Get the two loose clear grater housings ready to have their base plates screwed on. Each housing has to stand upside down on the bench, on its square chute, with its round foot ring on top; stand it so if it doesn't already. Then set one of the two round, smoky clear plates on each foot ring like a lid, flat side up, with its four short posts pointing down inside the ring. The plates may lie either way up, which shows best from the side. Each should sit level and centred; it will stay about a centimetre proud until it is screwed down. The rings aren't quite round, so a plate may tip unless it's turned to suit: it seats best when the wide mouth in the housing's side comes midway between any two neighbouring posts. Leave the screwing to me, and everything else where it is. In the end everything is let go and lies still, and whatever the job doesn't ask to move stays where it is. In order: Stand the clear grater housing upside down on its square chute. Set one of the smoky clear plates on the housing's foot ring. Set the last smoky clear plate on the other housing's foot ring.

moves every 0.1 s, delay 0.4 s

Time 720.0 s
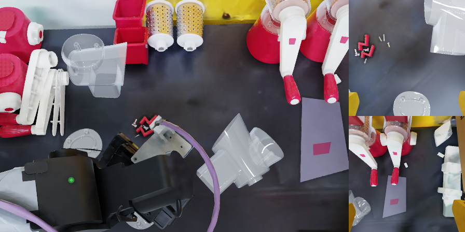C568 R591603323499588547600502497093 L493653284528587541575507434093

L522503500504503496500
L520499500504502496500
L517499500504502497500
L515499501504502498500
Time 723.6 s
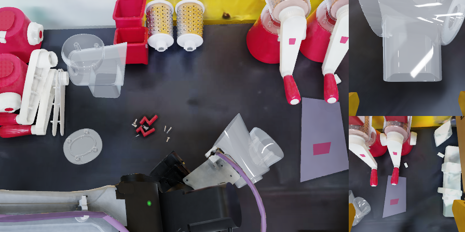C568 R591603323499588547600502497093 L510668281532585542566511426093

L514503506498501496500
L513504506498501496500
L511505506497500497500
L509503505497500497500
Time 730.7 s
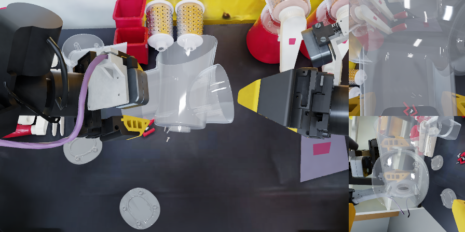C568 R523612298410537523542589520093 L487625304579557521510522403059

L500502501
L500502501
R496501501499500499500
R492502502498500498500
R486502505498501497500
R484501508498502497500
R488496509500503499500
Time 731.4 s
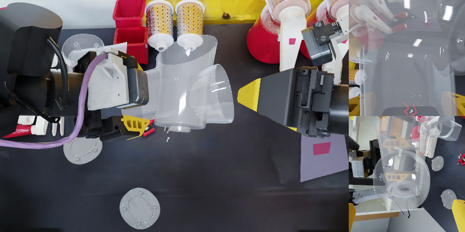C568 R523612298410537523542589520093 L487625304579557521510522403059

R490492510501503500500
R491488509503503501500
R490488508503502501500
R491488508503502502500
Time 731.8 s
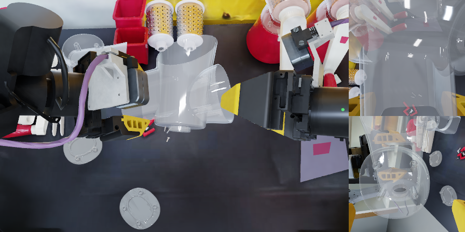C568 R518617298411542519545588516093 L487625305579558521510522403059

R492487508504502502500
R491487508504502503500
R493488506504501502500
R493489506504501502500
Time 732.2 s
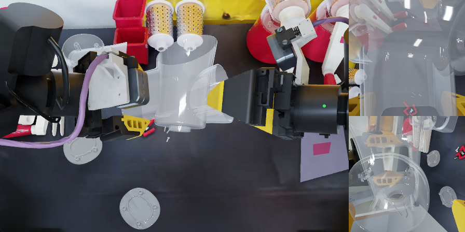C568 R515618299413545519547587514093 L487625305579558521510522403059

R494490506503501502500
R495490505503501502500
R497489505503501502500
R498489504503501502500
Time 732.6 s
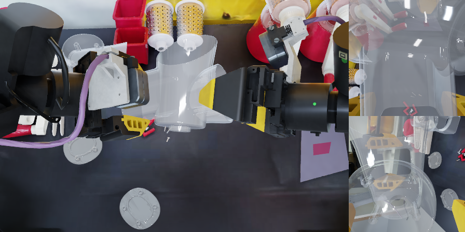C568 R513619300412544520547587514093 L487625305579558521510522403059

R498490503503501502500
R499490503502501502500
R499491503
R499491503
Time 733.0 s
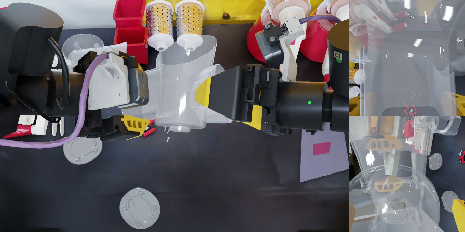C568 R512619301412544520547587515093 L487625305579558521510522403059

R499492502
R500493502
R500495501
R500498500
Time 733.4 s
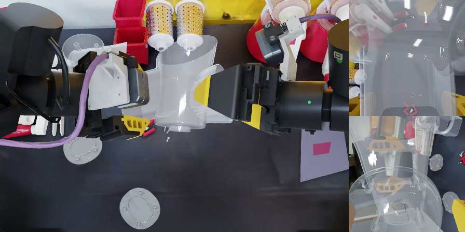C568 R512618301412543521547587515093 L487625305579558521510522403059

hold
hold
hold
R500500500500500500465
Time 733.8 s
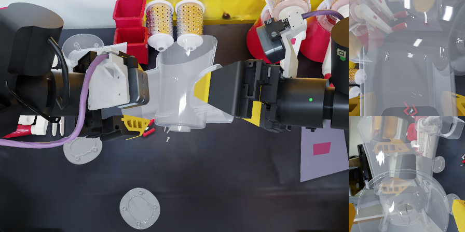C568 R511616302412542522546588516093 L487625305579558521510522403059

R500500500500500500465
R500500500500500500481
R500500500500500500489
R500500500500500500489
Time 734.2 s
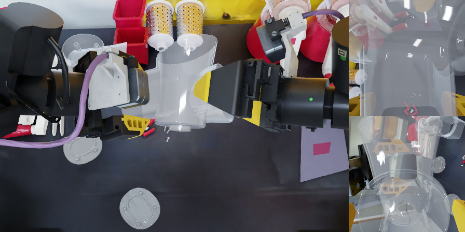C568 R511616302412542522546588516085 L487625305579558522510522403059

R500500500500500500489
L500501500500500501534
L500500500500500501534
L500501499500500501524
hold
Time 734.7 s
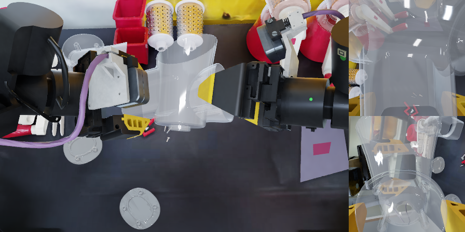C568 R512616302412542522546587516070 L487625305579558522510522403059

hold
hold
L493498499
L488494497
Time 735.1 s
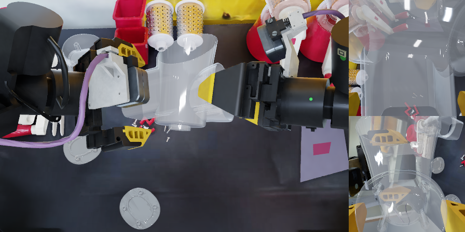C568 R512616302412542522546587516070 L487625305579557522511523403092

L479489493
L471483490499501502500
L467485487499503505500
L468490485498506509500
R503498499 L468507484495509516500
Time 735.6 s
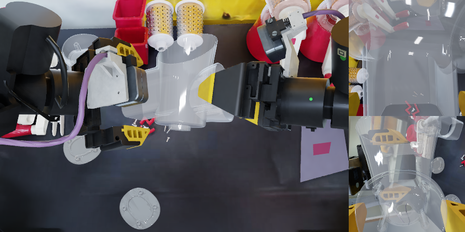C568 R512616302412542522546587516070 L486625306578558523512523403092

R506497498 L467521484493510521500
R512494496 L467531485491510525500
R517492493 L465537486491509527500
R521488491501499499490 L464537488492509529500
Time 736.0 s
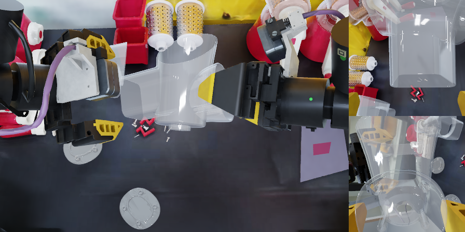C568 R512616302412542522546587516070 L476622306574562526513526404092

R522485488502497499490 L463535490493508529500
R519490491501497494490 L466536492493508530500
R516498494500497490490 L469537493493507530500
R510510500498498483490 L475539494493507531500
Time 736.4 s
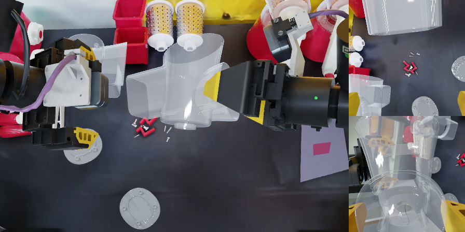C568 R515617303413544524548587513070 L467630305560578517500521402092

R507521508496500478490 L480541494493507531500
R506531516495503473490 L483543494493507530500
R506535517495504471490 L482545494493506529500
R506534517496504470490 L482546495494504525500
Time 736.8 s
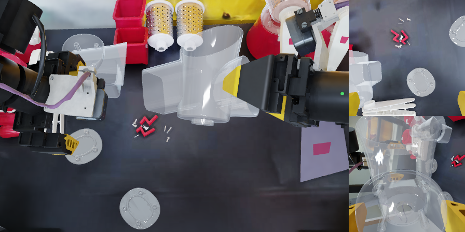C568 R519612302415547525551585515070 L459641306538592510489516402092

R507532518497504470490 L483546496495502521500
R508531519497504470490 L486542497497501514500
R510531519497504469490 L489538498498500509500
R511532518496505469490 L493530497498500505500
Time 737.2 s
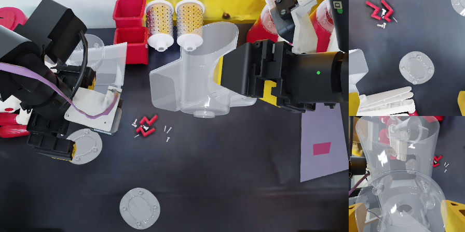C568 R520618308429566525569571509070 L456653306512599504478506403092

R512532517496505468490 L495524497498500504500
R513532516496505468490 L496516496498500503500
R514531515496505468490 L495510494497500503500
R516530511495505469490 L494506492496500503500
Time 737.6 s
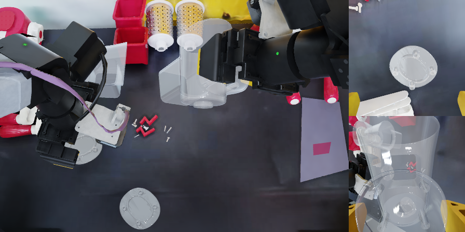C568 R519625316449582525586551504070 L453665306500600501476501403092

R518528507495505470490 L493506490496500504500
R519521500495504476490 L493506489495500504500
R520519495496504480490 L492506489495500504500
R520518493496504483490 L493504490495500504500
